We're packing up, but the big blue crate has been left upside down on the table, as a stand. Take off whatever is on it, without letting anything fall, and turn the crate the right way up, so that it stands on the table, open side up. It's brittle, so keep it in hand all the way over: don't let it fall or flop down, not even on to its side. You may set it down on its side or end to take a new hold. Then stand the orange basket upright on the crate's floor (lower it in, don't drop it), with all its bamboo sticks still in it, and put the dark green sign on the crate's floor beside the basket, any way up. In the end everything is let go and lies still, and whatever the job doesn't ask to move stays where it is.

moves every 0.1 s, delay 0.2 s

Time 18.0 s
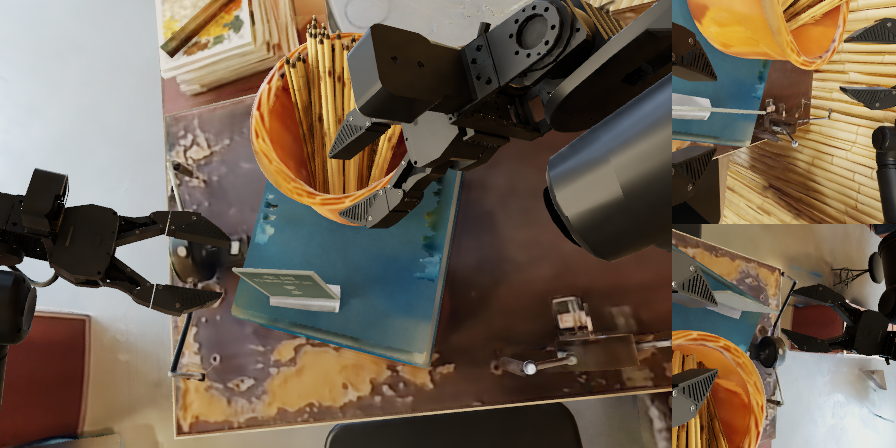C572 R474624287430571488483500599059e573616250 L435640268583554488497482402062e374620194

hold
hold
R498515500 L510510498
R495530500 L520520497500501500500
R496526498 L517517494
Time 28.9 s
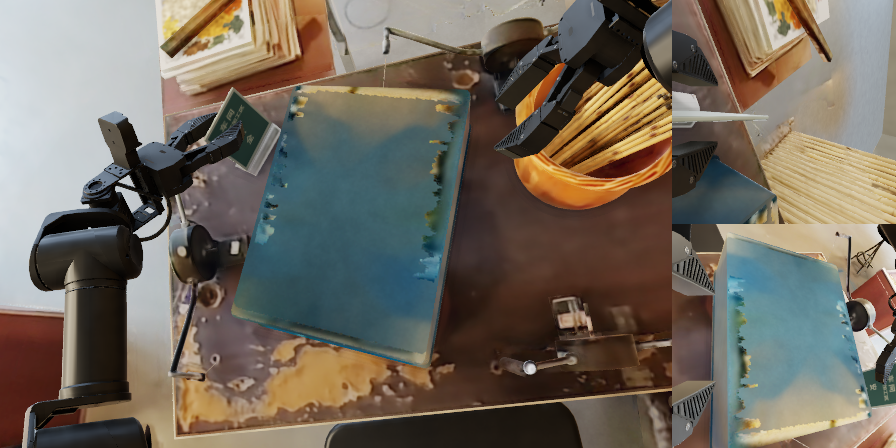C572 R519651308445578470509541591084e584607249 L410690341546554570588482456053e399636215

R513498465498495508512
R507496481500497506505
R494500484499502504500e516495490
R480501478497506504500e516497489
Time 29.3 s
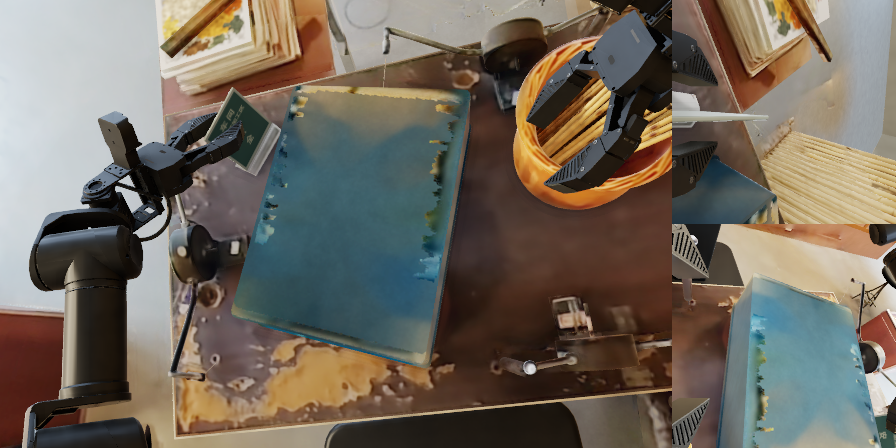C572 R526650297442572461497546589105e594607244 L410690341546554570588482456053e399636215

R482505471496507502500
R488503481498503501500
R484501487499505501500 L496491495
R474502487498509501500 L492481489
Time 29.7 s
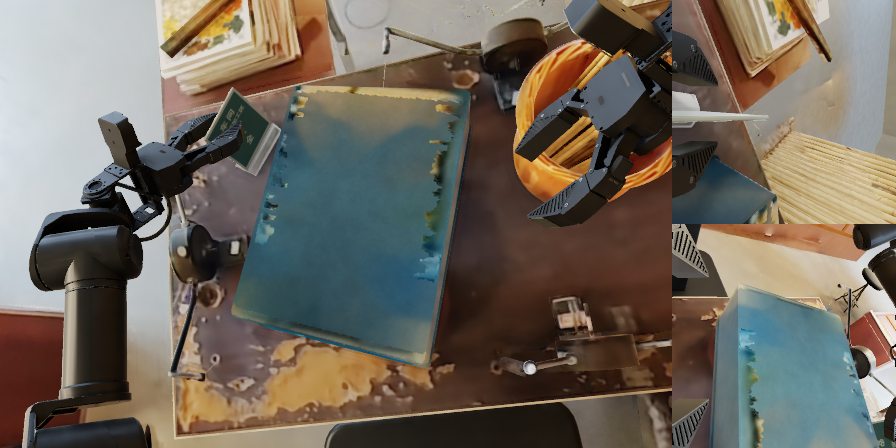C572 R520652287437567462502550586105e600608240 L410690341546554570588482456053e399636215

R473502484497508502500 L488478489
R477501487498506502500 L489475488
R480501490499506501500 L489472484
R480501490499506500500 L485468483
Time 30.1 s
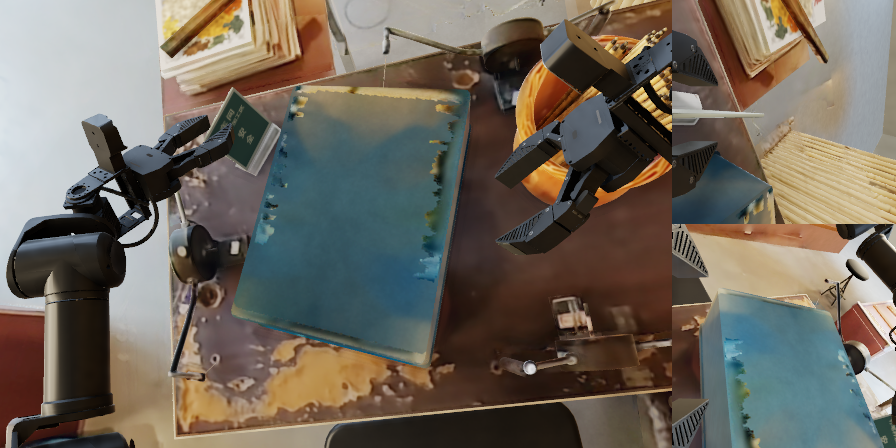C572 R512655281433566466511554583105e600612238 L408684337546554570588482456053e394637209

R482501490499506500500e497508499 L484480477500496499531
R484501491499506500500e498506499 L483492471498493497531
R489502493499506499500 L483500466496492497525
R489501493499504500500 L489500465496497498524
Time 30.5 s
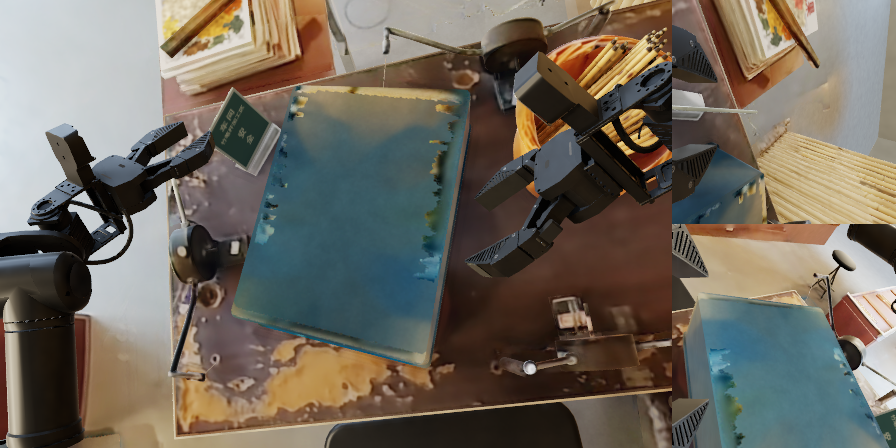C572 R505657276431566471519556581105e597618238 L403674329545554571589480459067e386636200

R489501494500504500500 L495502463496503498516
R490501495500504500500e500502499 L496504463496505499512e489499476
R493498497e506493499 L496503477497503500505e494501486
R498503499500503498500 L499501477497505500510
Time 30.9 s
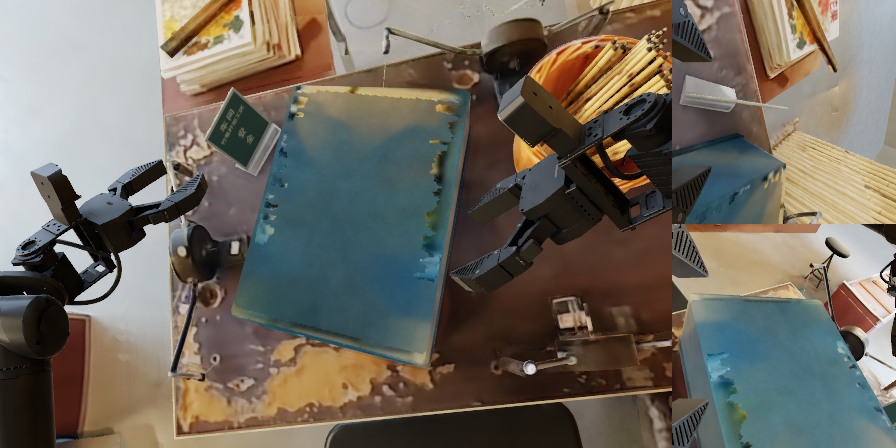C572 R501659272430567474525557578105e596622237 L401675314546557569589474462095e380637188

R496505496500504498500 L500501470496508500509
R492503493499504499500e504498498 L498502464495508500507
R495500498e507490499 L499502477497505500500
R497505497499503498500 L500502477497506501500
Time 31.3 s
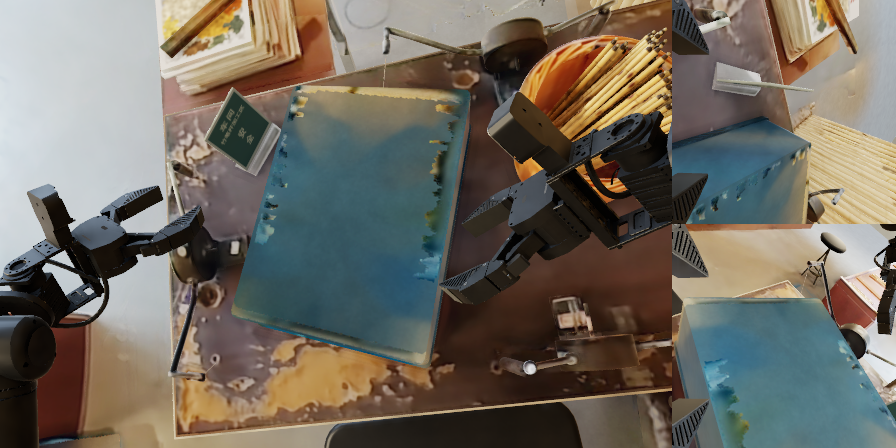C572 R498660270430568476529557576105e596622237 L402677303552560561585471456104e377635181

R495507493499504497500 L503501469497509501500
R493509490499505497500 L502501463496510502500
R496506493499503498500e508489498 L501502477497506501500
R496507492499502498500e509487499 L501501478497507501500
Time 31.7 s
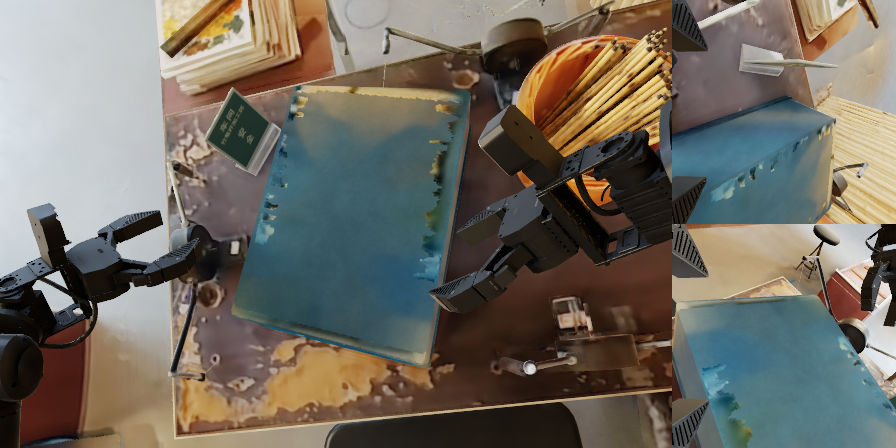C572 R496662268431569479535557574105e598620236 L403678291558563552580469448107e373631176

R497507493500504496500 L504501470496510501500
R494509489499504496500 L503503464495511503500
R496506493499502498500 L502503477497507502500
R495509489499504496500 L504503477497507502500
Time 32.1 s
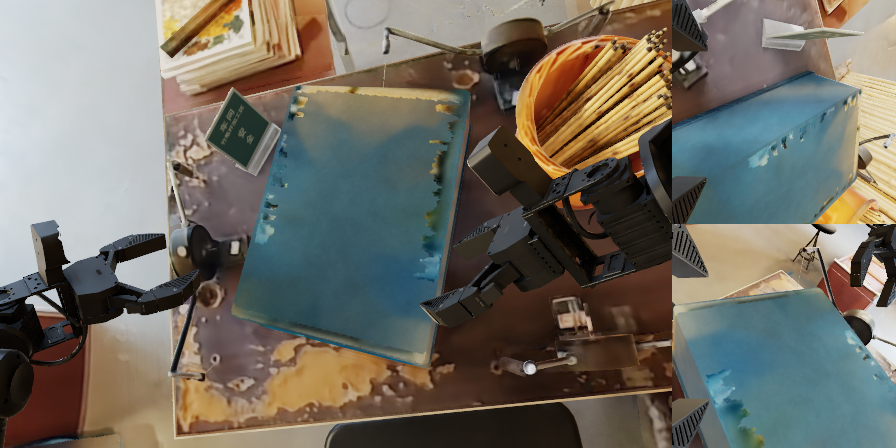C572 R494665264433572481541557571105e601618235 L405678280563566541574467441107e370626172

R493514484499507494500 L508504470495510502500
R492518477498507494500 L508504467494511502500e496490494
R493521474497508492500 L511507469493511503500e498495498
R494522473497509491500 L514507472492510503500
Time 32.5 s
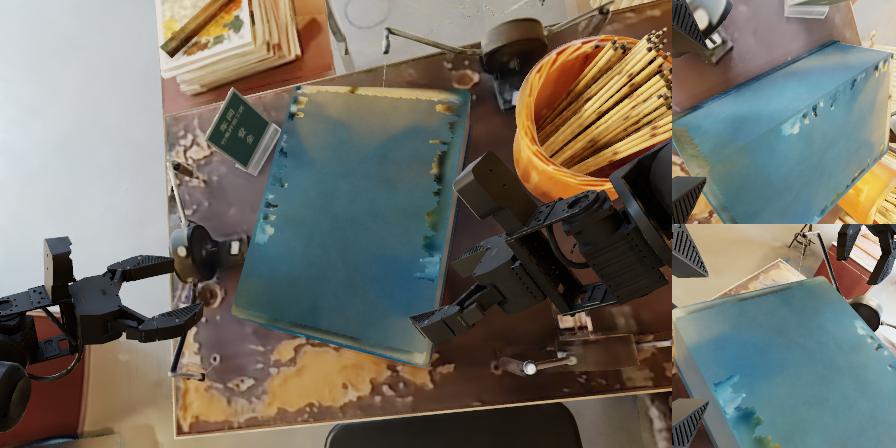C572 R492669259436576486550555567105e602619234 L408680268566570528566464434107e368621169

R494520474497507492500 L514505476493509503500
R497512483498504495500 L508502487496505502500
R497509487499503496500 L509503495496503501500
R498510488499504496500 L511504498496503502500
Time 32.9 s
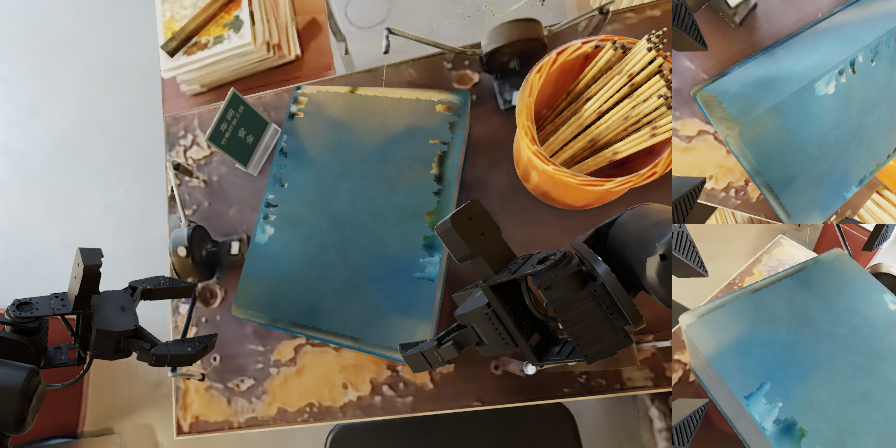C572 R491677250444582490564551558105e602621232 L414683258566574512559459430107e368620170

R497510486498503496500 L513503498496503501500
R498508489499503497500 L510502499497503501500
R497506491500502498500 L508502500497502501500
R499506492500502498500 L507501500
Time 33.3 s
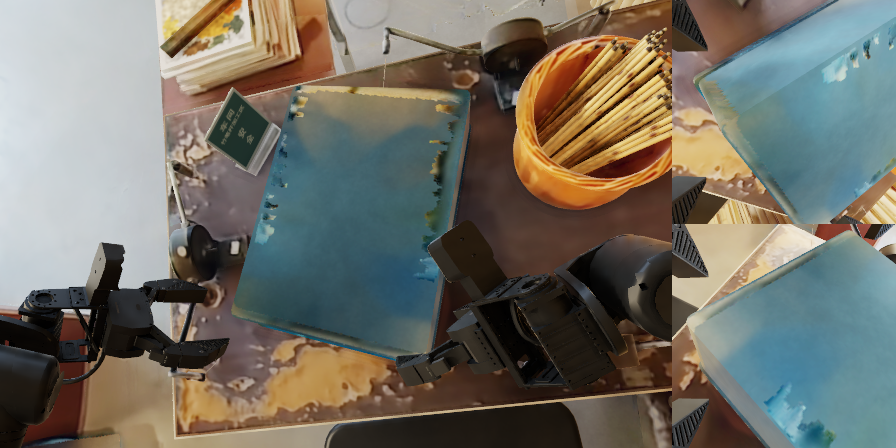C572 R490681246448585492570548554105e602623232 L417685256565576505557456431107e369623173

R499505494499502498500 L506500500499501501500
R498504494499501498500 L505501500498502501500
R498504494500501498500 L506501500
R498503495500501498500 L504501501498501500500
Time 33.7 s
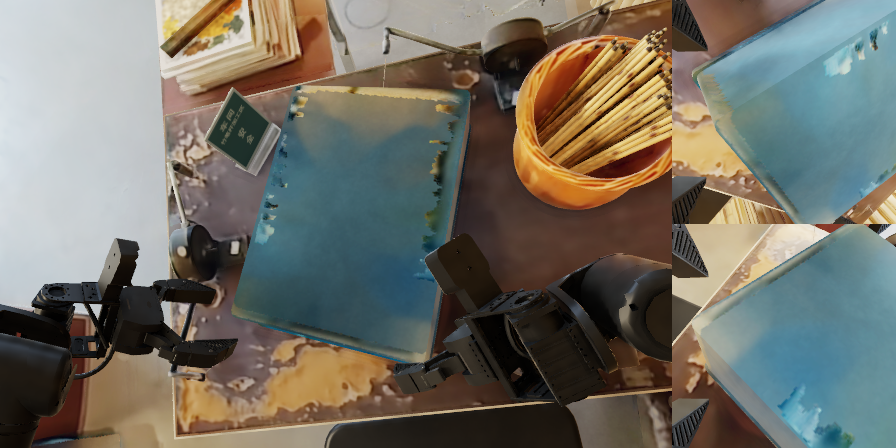C572 R490683244451587493573546551105e601625231 L420687255564577501556454431107e370624175

R499502497
R498500498 L500499502
L499498501
L499499501
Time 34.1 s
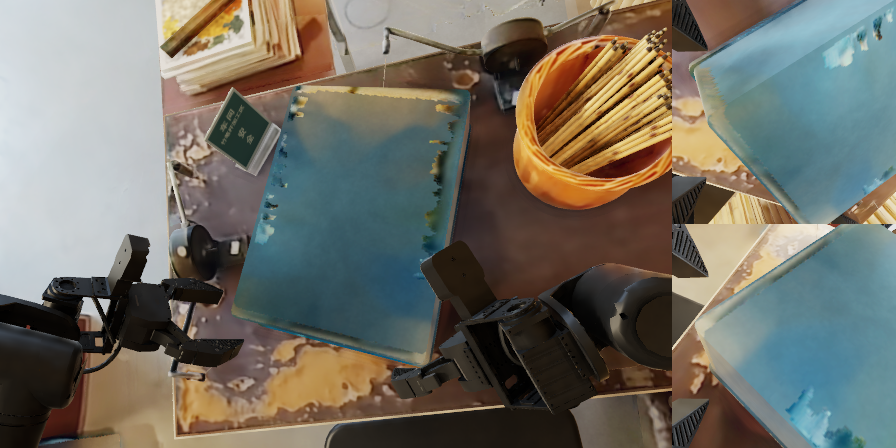C572 R490684242452588493574544550105e600626231 L422687255564577498555452431107e371626178

L499499501
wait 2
R497514498501502501500 L502512501501499501500
R494529495502503501500 L505525502
R495526491 L507522500
R492525491500501501500 L508523499500499499500
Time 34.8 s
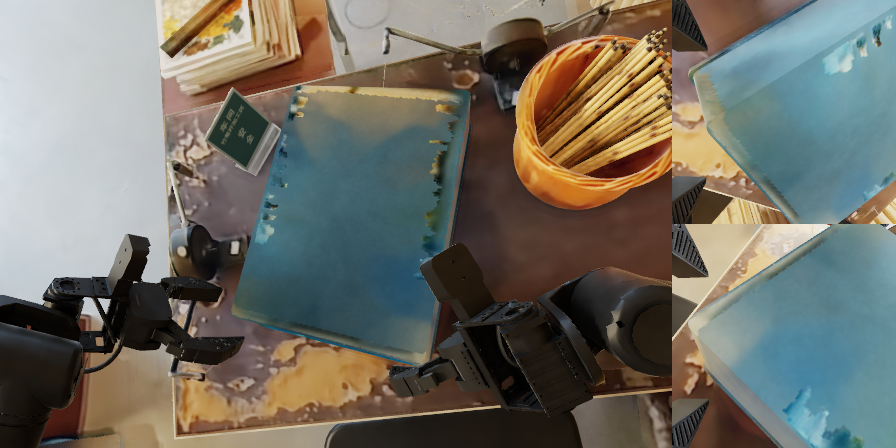C572 R489688243452587496575544550105e600627230 L422690256563578500556454431107e371626177

R490527497 L509525500
R494524494499501500500 L509521497
R493519496 L508516498
R492518499500501501500 L508515500
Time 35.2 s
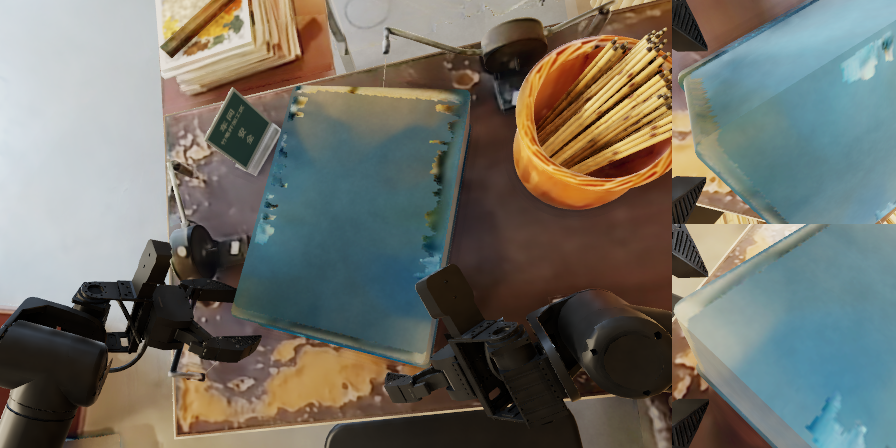C572 R486698240451587498575544549105e599633228 L425699256564577501557454432107e373631177

R494515498 L508513498
R493508500 L510507497
R490502503 L511503496
R491500504 L511501496
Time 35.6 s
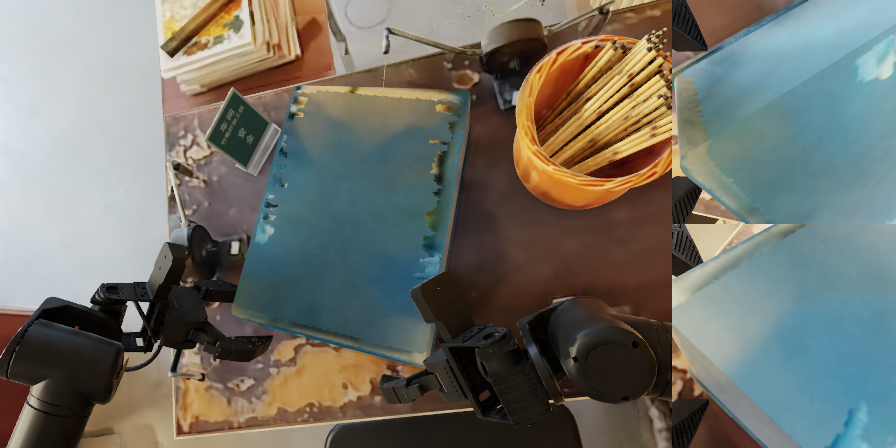C572 R483704239450587498575545549105e596636227 L427703256563577501557454432107e375634178

R494498504 L509500496
R495497504 L509499497500500499500
R494495504501500501500 L511498495499501497500
R493494504502500502500e498504498 L513497494499502496500
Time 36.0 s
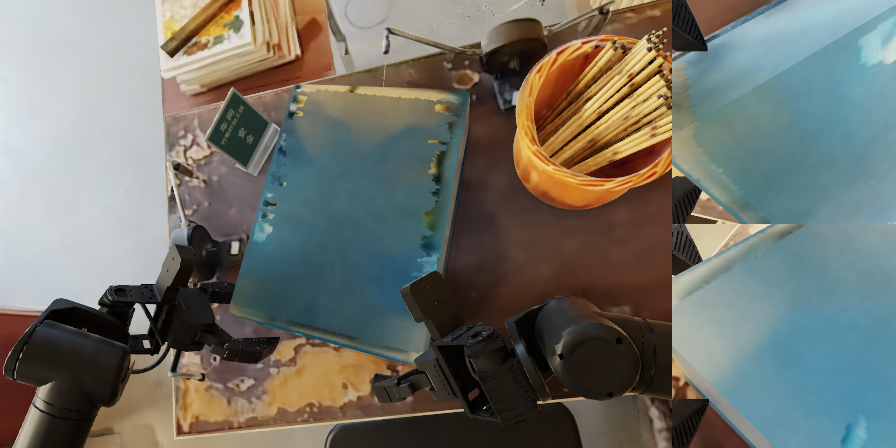C572 R481704239451587497575544548105e594638228 L430704256563578501558455432107e375635178

R493493505502501503500e498504498 L515497493499503496500
R492492505501501503500 L515497493499503496500
R493492505 L515497494499503496500
R494492505 L515497494499502496500
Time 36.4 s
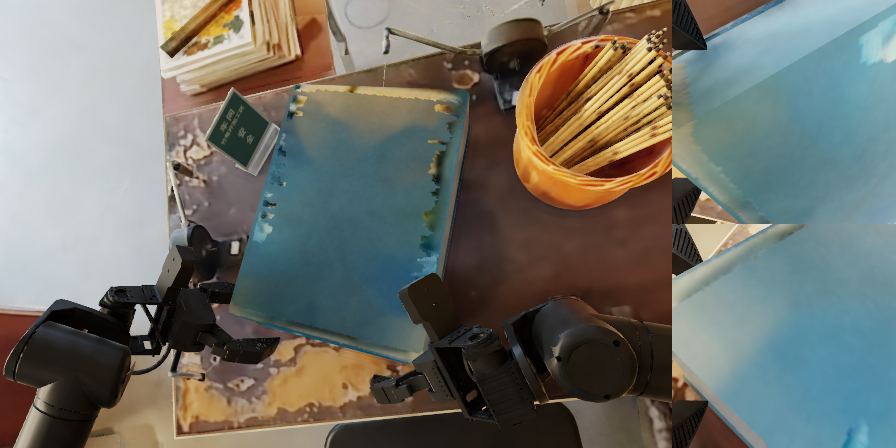C572 R480705239451587498575544549107e593639227 L430704256563578501558455432108e375635177

R494492505 L515497494499502496500
R493492505 L515497494499502496500
R493492505 L514497494499503496500
R494492505 L514497494499503496500
R494492505 L515497494499502496500
R493492505 L515497494499502496500
R494482505501500505500 L516489494501500496500
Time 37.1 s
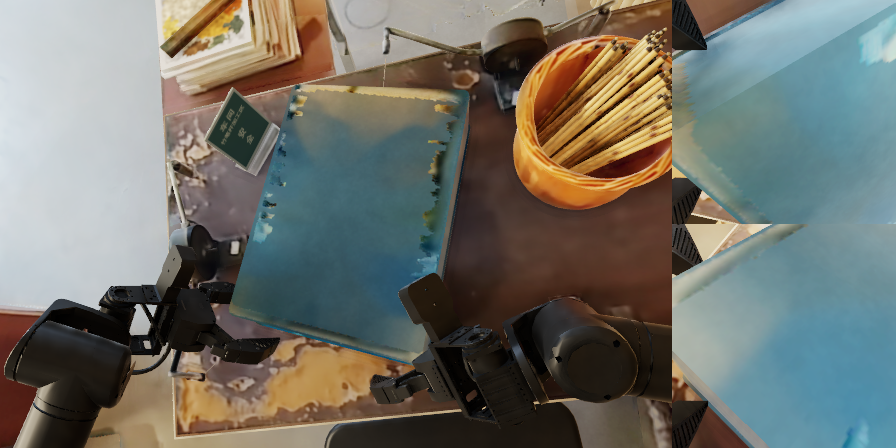C572 R480705239451587498576544549107e594639227 L430704256563578501558455432108e375635177

R493473504501500507500 L518481494503498496500
R492460504502500508500 L519470493505496496500
R491452504502500509500 L519463493507496497500
R492448506503502509500 L518459492509499497500
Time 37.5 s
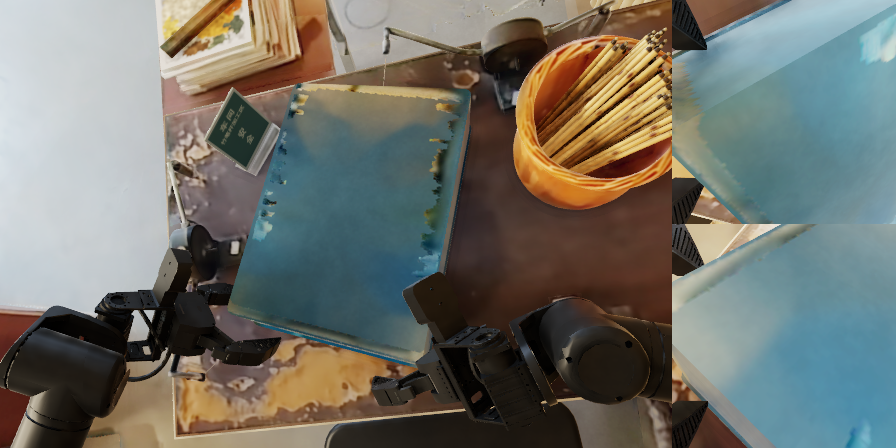C572 R481700238448585498574547549108e596637227 L431700256562578507561457434108e374634174

R493448508503503508500 L517459491509501496500
R493449508503505507514 L515460490510505496500
R493449509503506506500e502497500 L514460490511507496500
R493450508503507504500e498499502 L512460487510510495500e495490481
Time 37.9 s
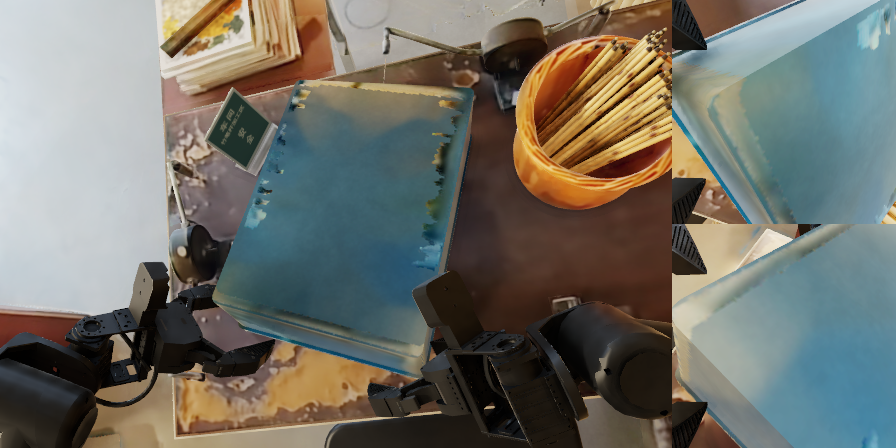C572 R480685238442581499572552547109e600633226 L432687256560577521565467432108e372630166

R492451506503507504500 L510461485510511495500
R492451503503505504500 L509462484509510496500
R493452501503503503500 L510462482508509497500
R494453501503502503500 L510462481507507497500
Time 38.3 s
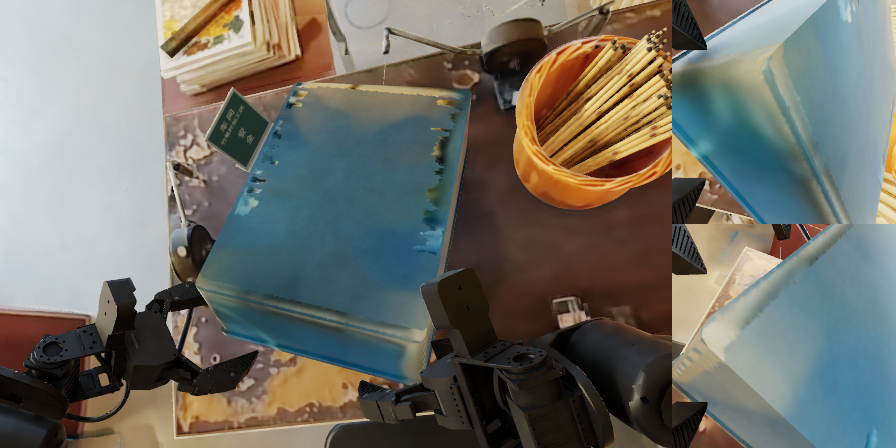C572 R480669239441581506575552540109e600632227 L431672254563573526558477422108e370626159

R494454499503501504500 L511462480507506496500
R495455498504500504500 L512464478507506495500
R495456497504500504500 L512465477507506496500
R495458497504499505500 L512468476506505496500
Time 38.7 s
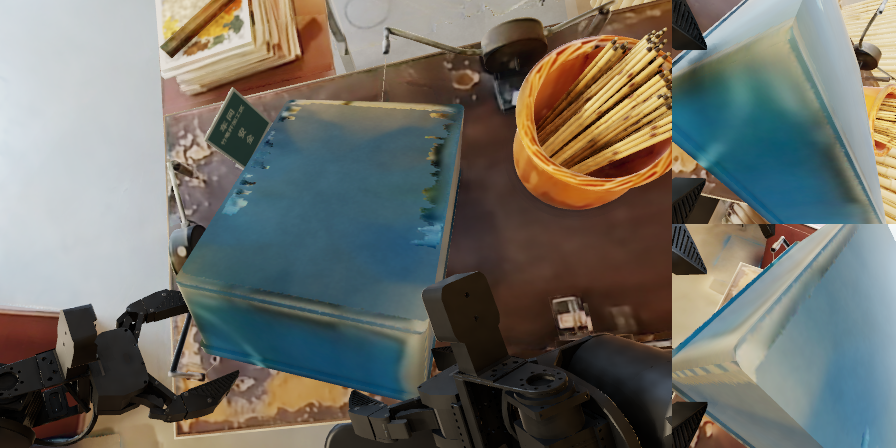C572 R480655237441581509577552539109e598629232 L431659250565569531554486417108e371627152

R496461496504498505500e501479512 L512470476506504496500
R497464496504498505500e504476511 L513473476506503496500
R498466496505498505500 L513475477506503496500
R498470494504497504500 L514476477505503496500
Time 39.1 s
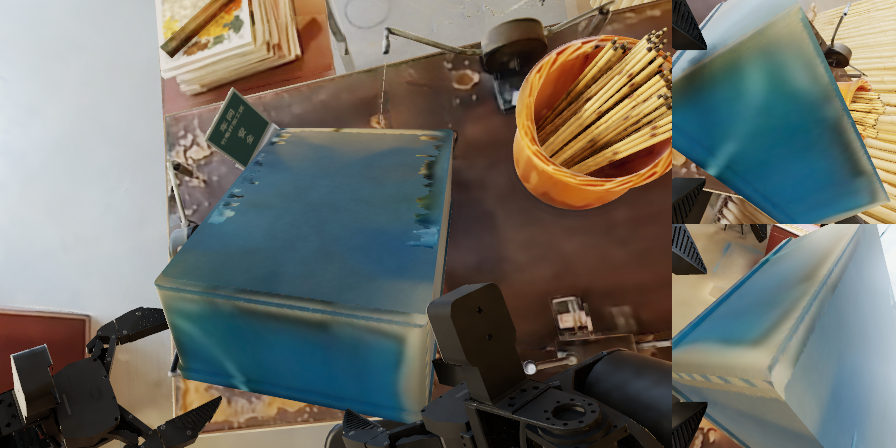C572 R481642234439579510575552541109e597624235 L431647244567564537554492416108e375631145

R499469495505497505500 L513478478505503496500
R498471496505497505500e506481503 L513479479505503496500
R499472495504496505500e508479502 L513480480505503496500
R499474496504496505500 L513482481505502496500
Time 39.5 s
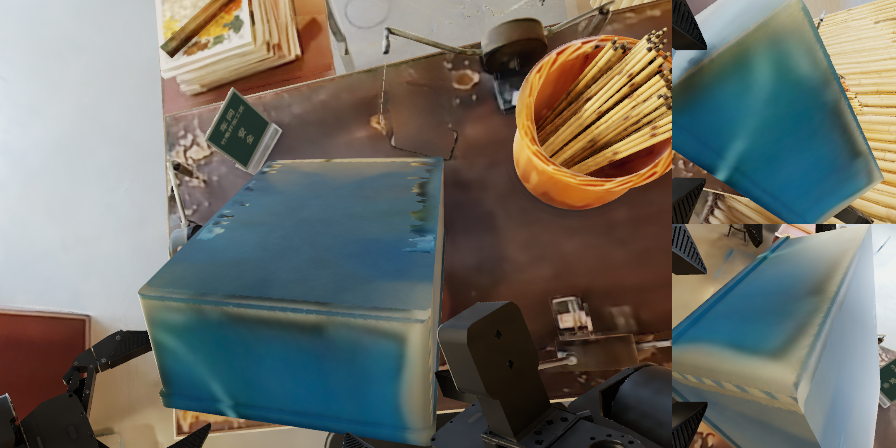C572 R482633231437577510572553546109e598618237 L432639239568559544555497417108e380637139

R499476495505496505500 L513483482505502496500
R498477495505497505500 L514484483505501496500
R498478495505496506500 L513485484505501496500e514507485
R498480495505496506500 L513486486505502496500e513506485
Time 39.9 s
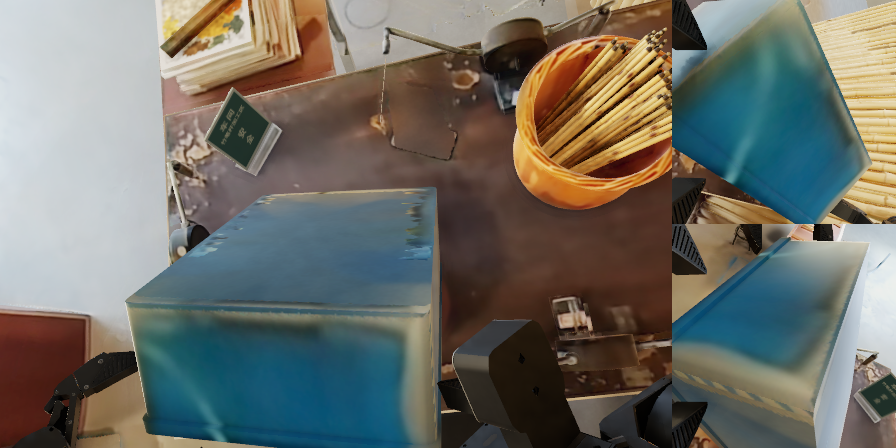C572 R483626228434574510568553551109e601613237 L433632235569552550558501419108e386641135

R499481496505496505500 L513488486505502496500
R498482496505497504500 L514488488505502496500
R497482498505498504500 L514487490504502497500
R496483499504498504500 L514487492503502497500
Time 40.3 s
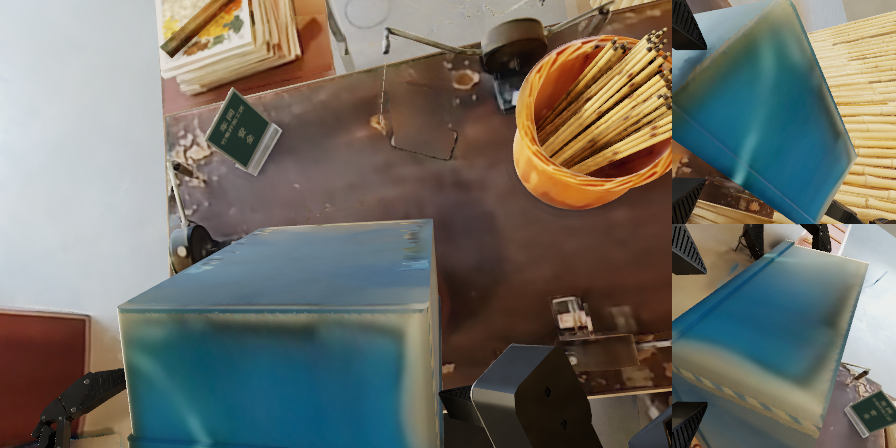C572 R484621226430571510563553557109e602611237 L433627232569545556562504421108e392644131

R496484500503499503500 L513488492503503498500e501499497
R496485500503499503500 L512490493503504498500e500497495
R496486501503499503500 L512493493502504499500
R496489501503500503500 L512495493501504498500
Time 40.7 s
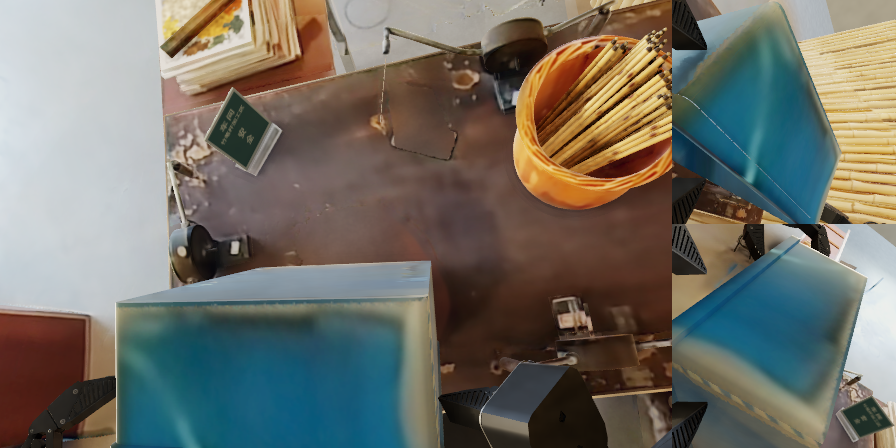C572 R484618225430570511561552560109e602609237 L434623232568541560564506423108e394646130

R496490501504500503500 L512496493501504498500
R497491501503500503500 L512497494501504498500
R496491501502500503500 L512498494501504499500e501498496
R496491502502500503500 L512498494501504499500e500498496
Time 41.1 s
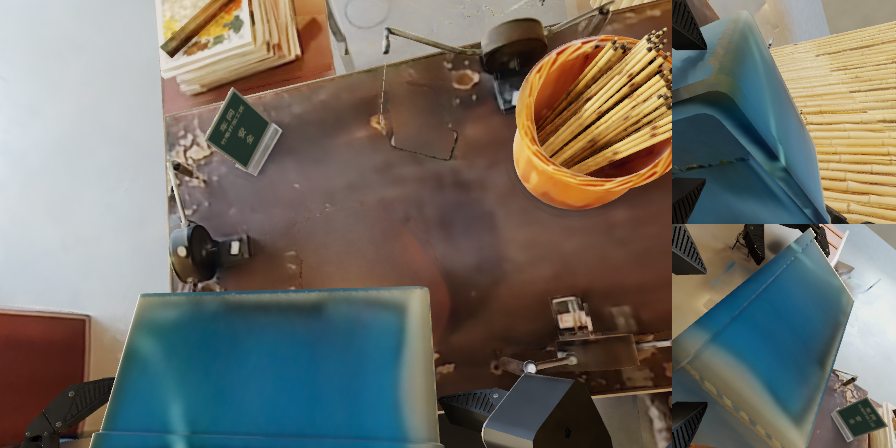C572 R484617225429570513561551561109e602608238 L434622232568539561565506424108e395646129

R496492502 L512499492500504499500
R496492502 L512498492500505499500
R497492501e502495500 L512498493500505500500
R497492501e502495500 L512498493500505500500
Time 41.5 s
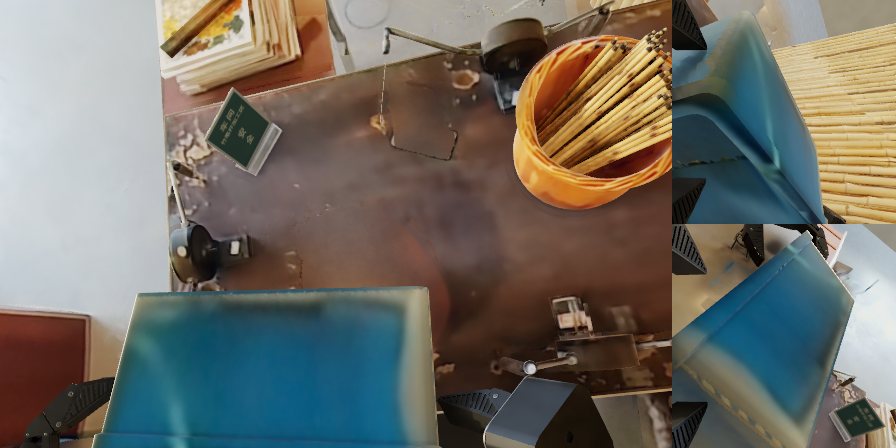C572 R484616225429569513561551561109e602608238 L434622232568539562565506424108e395646128

R496493501 L512498493500505499500
R496495500 L512498493500504499500
R496495500 L512498493500504499500
R496495500 L512498493500505499500
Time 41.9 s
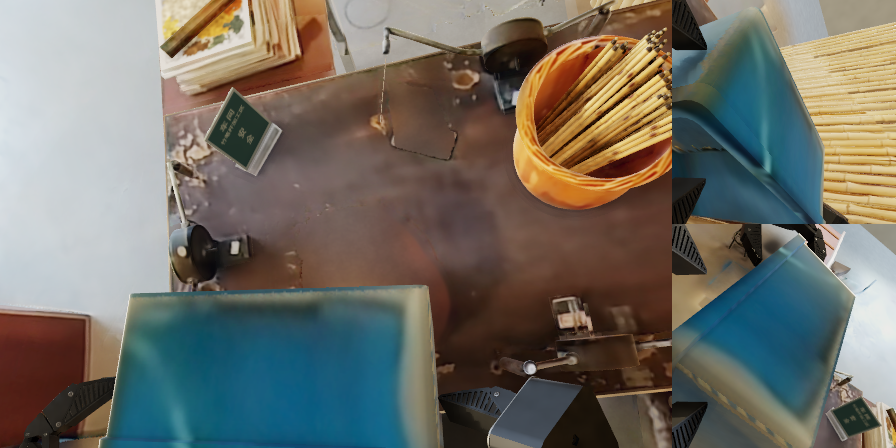C572 R484616226429569514561550561109e602607238 L434622232568539562565507424108e395646128

R496495500 L512498493501505499500
R496495500 L512498493501505499500
R496495500 L512499493500505499500
R496494500 L512499493500504500500
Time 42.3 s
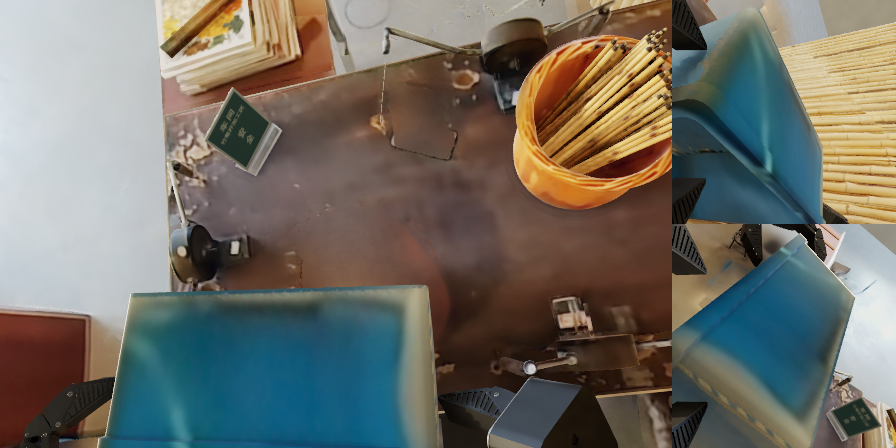C572 R484616226429569514561550561109e602607238 L434622232568539562565507424108e395646128

R496494500 L512499493500504500500
R496499500 L512503493500505499500
R496503500 L512508493500505499500
R497506503 L513510496500505499500
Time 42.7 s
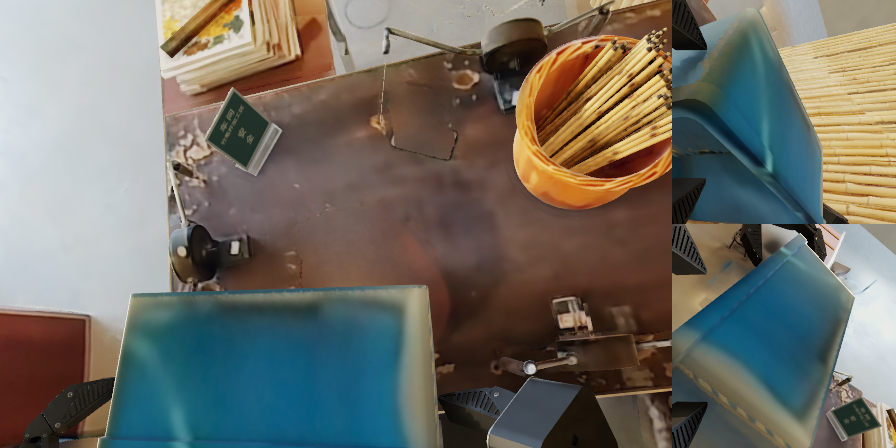C572 R484616226429569514561550561109e603608237 L434622232568539562565507425108e395646128

R497506507 L514509500500505499500
R497501517 L515503510500504498500
R499500524500500500500 L517499517499505497500e479492516
R501499531502501499500 L517496524501504496500e477492521
